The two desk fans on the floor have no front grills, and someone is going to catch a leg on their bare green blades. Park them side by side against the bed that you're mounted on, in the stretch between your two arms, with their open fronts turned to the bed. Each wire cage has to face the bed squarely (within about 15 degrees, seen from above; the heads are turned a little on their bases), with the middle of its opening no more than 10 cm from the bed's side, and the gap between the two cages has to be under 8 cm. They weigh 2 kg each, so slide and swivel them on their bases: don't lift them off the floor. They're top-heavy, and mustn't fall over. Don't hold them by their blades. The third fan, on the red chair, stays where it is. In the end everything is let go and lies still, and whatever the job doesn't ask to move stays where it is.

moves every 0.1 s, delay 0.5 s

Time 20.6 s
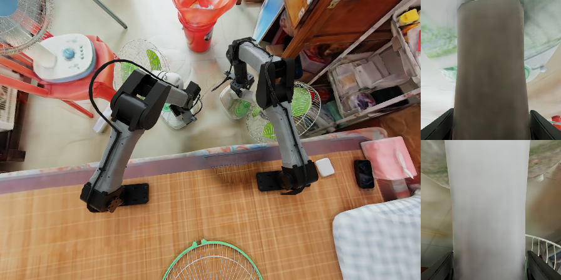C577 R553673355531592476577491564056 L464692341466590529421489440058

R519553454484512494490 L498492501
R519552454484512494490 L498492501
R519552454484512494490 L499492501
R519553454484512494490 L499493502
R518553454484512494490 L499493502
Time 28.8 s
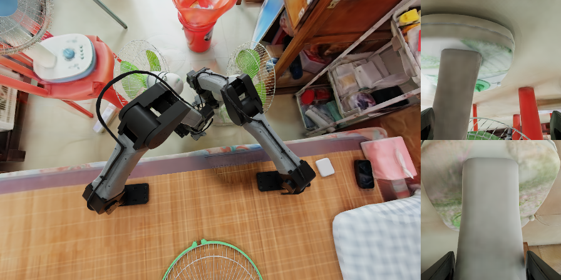C577 R517688346543590505492498600056 L472687316460587529435495425092

R495502496498499502500
R495502496498499502500
R496502497498499502500
R497501498
R498501498
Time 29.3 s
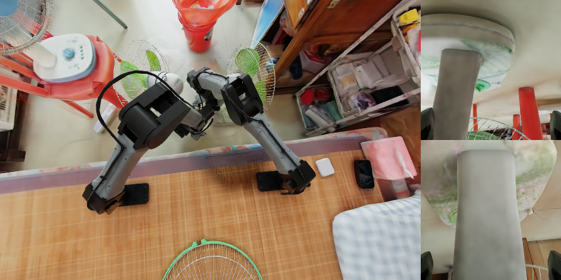C577 R518687347545589507493496600092 L472687316460587529435495425092

hold
R497500501500500502500
R494499504501502503500
R490498506502504505500
R487498508503506507500
R485500508504509509500
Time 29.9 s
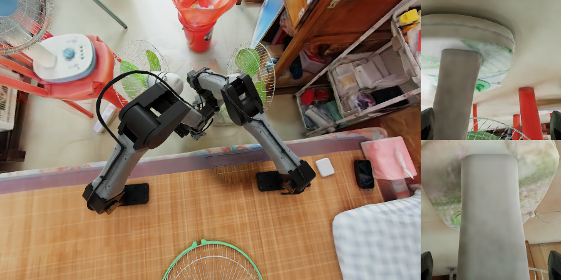C577 R517688346544590505494497600092 L472687316460587529435495425092

R485503506503511510500
R481503509505513512500
R478502513506515514500
R475500519509518515500 L504501501502498497500
R473499525511520517500 L507502503504496494500
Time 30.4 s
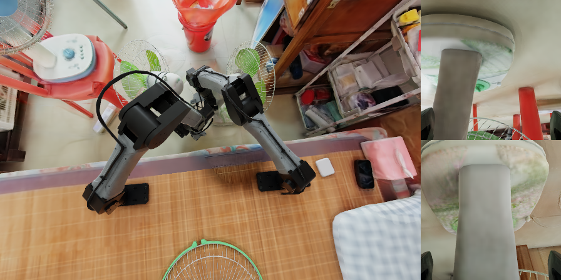C577 R514687347539592506496496600092 L472687316460587529435495425092

R474497530514521516500 L514504505507493488500
R477495532516521515500 L519505507509489483500
R481491537519520513500 L523506507510487479500
R485488540522520511500 L525505508511486477500
R489478545525519508500 L527505509511485476500
